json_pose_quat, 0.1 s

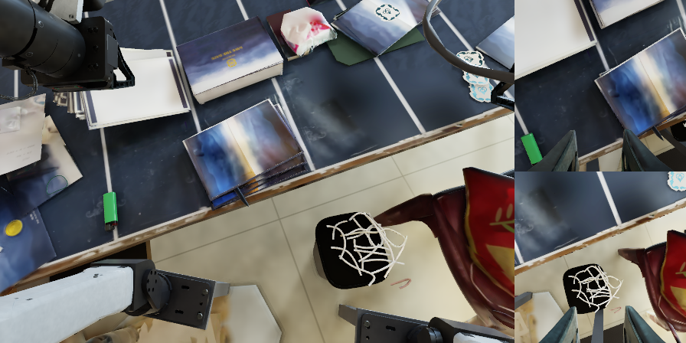R 291 -219 282, 39 8 -92, 14 -99 -2, 30. L 274 262 266, 36 -2 -93, 12 -99 7, 30. Camera 58 1 562, 34 15 -93, 17 -98 -9
{"right": {"position": [0.291, -0.219, 0.282], "rotation": [0.026, -0.977, -0.066, -0.203], "gripper": 0.030}, "left": {"position": [0.274, 0.262, 0.266], "rotation": [0.022, 0.980, 0.067, 0.184], "gripper": 0.030}}

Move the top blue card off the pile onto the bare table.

{"right": {"position": [0.303, -0.186, 0.260], "rotation": [0.028, -0.978, -0.088, -0.188]}, "left": {"position": [0.269, 0.254, 0.249], "rotation": [0.025, 0.979, 0.105, 0.174], "gripper": 0.029}}
